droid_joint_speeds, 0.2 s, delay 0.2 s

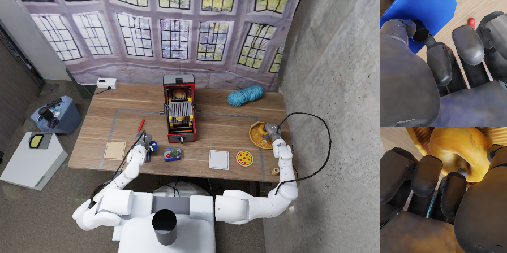R joints -39 -66 -34 -60 -31 14 -5, 607 -558 40, 28 -7 -96, -92 27 -29, 37, tips -46 -142 236, -44 -188 237, -15 -137 142, 7 -135 145, 23 -142 130. L joints 69 44 21 -138 81 31 -56, 439 213 99, 7 16 -98, 98 18 10, 15, tips -34 152 228, -35 179 230, -12 139 145, 10 140 147, 28 145 133. Camera -161 -49 1350, 52 0 -86, 4 -100 2

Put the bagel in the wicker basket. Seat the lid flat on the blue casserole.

[-0.17, -0.24, 0.19, -0.29, 0.39, -0.02, 0.23, 0.58, 0.000, 0.000, 0.000, 0.000, 0.000, 0.000, 0.000, 0.000, 0.000, 0.000, 0.000, 0.000, 0.000, 0.000, 0.000, 0.00, 0.00, 0.00, 0.00, 0.00, 0.00, 0.00, 1.00, 0.000, 0.000, 0.000, 0.000, 0.000, 0.000, 0.000, 0.000, 0.000, 0.000, 0.000, 0.000, 0.000, 0.000, 0.000]
